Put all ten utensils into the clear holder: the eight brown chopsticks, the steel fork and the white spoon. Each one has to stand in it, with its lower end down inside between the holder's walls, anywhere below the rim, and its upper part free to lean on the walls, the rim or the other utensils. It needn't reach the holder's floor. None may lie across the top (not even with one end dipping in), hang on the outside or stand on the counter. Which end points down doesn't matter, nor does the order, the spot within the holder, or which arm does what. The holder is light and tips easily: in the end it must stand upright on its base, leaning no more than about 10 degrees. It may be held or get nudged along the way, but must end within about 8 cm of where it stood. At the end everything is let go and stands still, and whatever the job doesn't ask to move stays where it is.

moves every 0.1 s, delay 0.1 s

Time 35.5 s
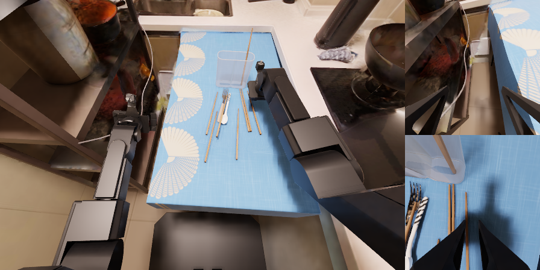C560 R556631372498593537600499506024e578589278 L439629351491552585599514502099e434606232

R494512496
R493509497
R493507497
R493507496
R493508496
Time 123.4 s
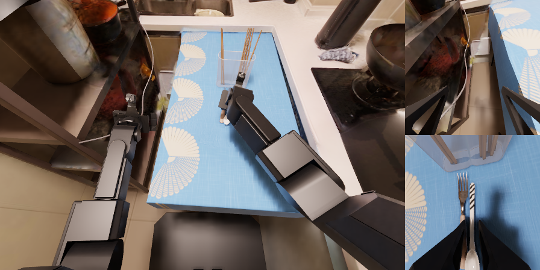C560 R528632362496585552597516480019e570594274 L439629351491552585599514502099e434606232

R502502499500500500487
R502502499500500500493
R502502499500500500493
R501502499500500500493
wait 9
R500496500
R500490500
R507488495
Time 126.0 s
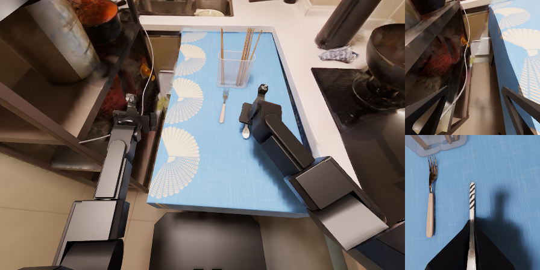C560 R545632347495586551597517481007e586597259 L439629351491552585599514502099e434606232

R501500505
R502500505
R502501505
R503500505501501499520
R502500504501501499520
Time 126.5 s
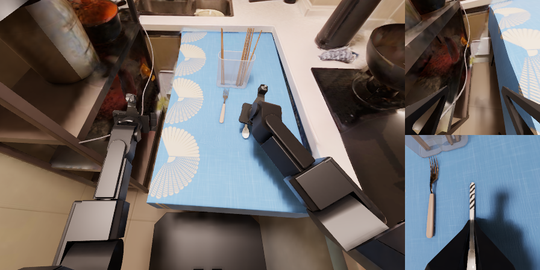C560 R545632347495585552597517481008e586597259 L439629351491552585599514502099e434606232

R503500504501501499517
R502499504
R502499504
R502499504
R501498504
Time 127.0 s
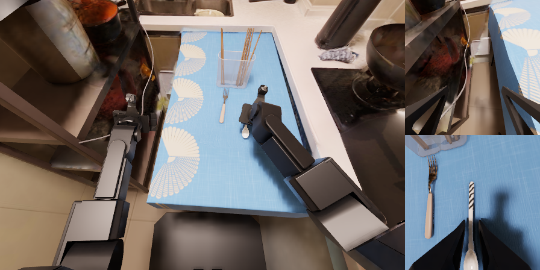C560 R545633347496585552597517481025e586597259 L439629351491552585599514502099e434606232

R501491504
R500486502
R494475509500499500500
R487466515
R477465529502497501500
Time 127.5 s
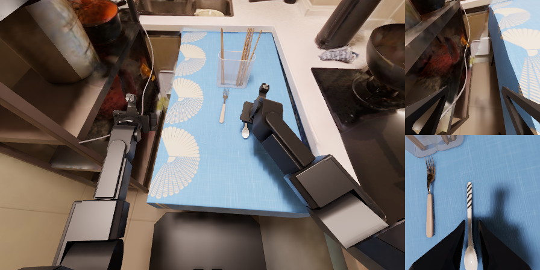C560 R546629348497587549596516478025e585596262 L439629351491552585599514502099e434606232

R465472534501497502500
R458483539499497501496
R460492540497498500500
R469505533496498499500
R476513527497499499500
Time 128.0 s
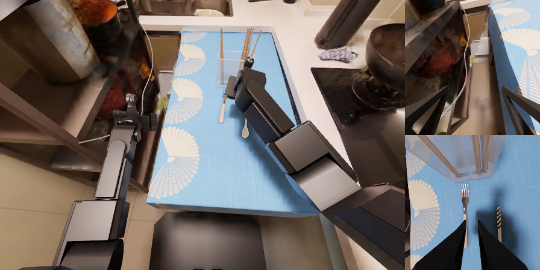C560 R530618365493586550597518481022e574589279 L439629351491552585599514502099e434606232

R489524513
R497528503
R502519499
R502511497
R499503498
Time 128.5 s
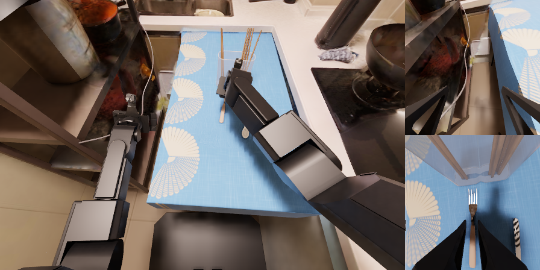C560 R526625370495588548597516482022e567587284 L439629351491552585599514502099e434606232

R498501499
R498501499
R498501499
R498501499
hold
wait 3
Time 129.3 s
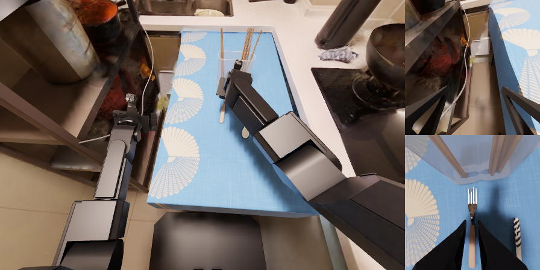C560 R526626370494588548597516482022e567587283 L439629351491552585599514502099e434606232

R498504501
R497507501
R498513501
R501519500
R504520498
R503517498
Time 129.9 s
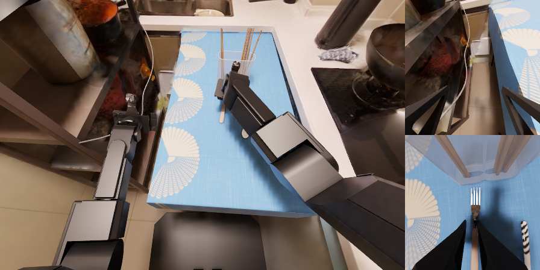C560 R524630371493587549597517483022e566587283 L439629351491552585599514502099e434606232

R502512499
R502509500
R502507499
R502506499
R502504499
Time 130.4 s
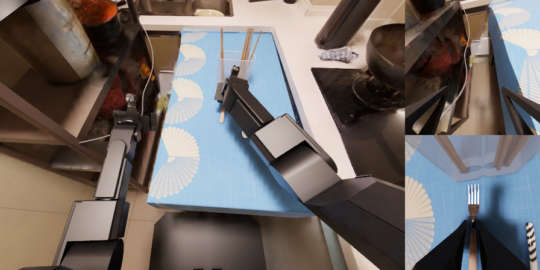C560 R524632371493587548597517483022e565588283 L439629351491552585599514502099e434606232

R502503500
R502503500500501499478
R502503500500501499478
R501503500500501500491
R501503500500500500494
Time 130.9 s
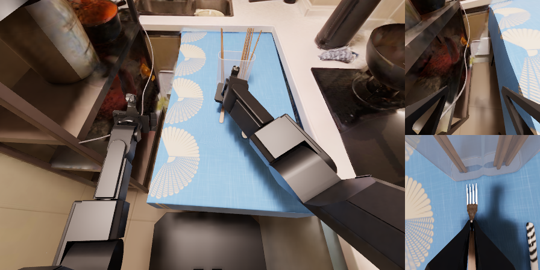C560 R524633371494587548597517482007e565588283 L439629351491552585599514502099e434606232

R501503499499500499494
R502503499499500499494
R501503499
R502502500
R502502500
R502502500
R502502500
R502502500
R501502500
R500502499
hold
R500502499
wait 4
R500496499
R500490499
R497487490
R496485483503500500494
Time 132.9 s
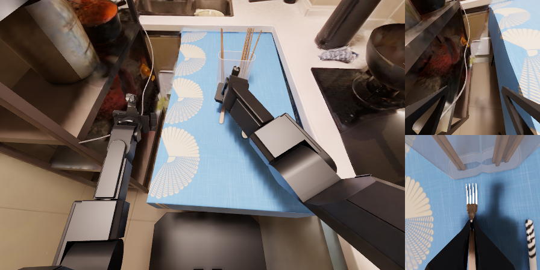C560 R525632368495589544597516480007e565589281 L439629351491552585599514502099e434606232

R492488472504499501494
R489489467504498502494
R490490472505497502494
R492491480505497501494
R495493492504498501494
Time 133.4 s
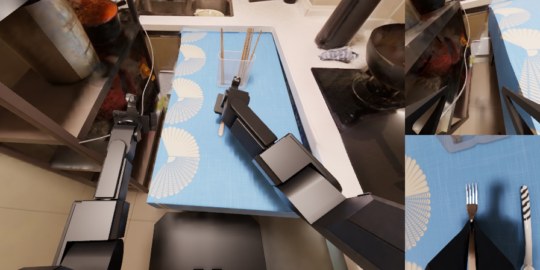C560 R523633354494589545597516480007e568595273 L439629351491552585599514502099e434606232

R496495499504499501494
R498497502503499500494
R498499502503499500494
R498499502
R498500502
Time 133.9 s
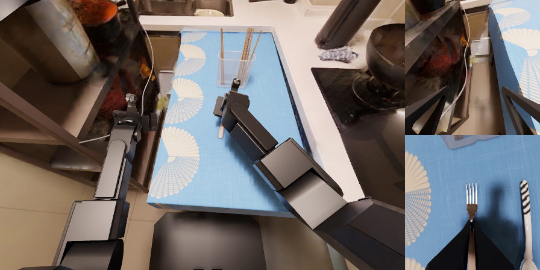C560 R523632353494589546597517480007e569596271 L439629351491552585599514502099e434606232

R498500501502500501515
R499500501502500501515
R499500501502499500514
R498497502
R498497503
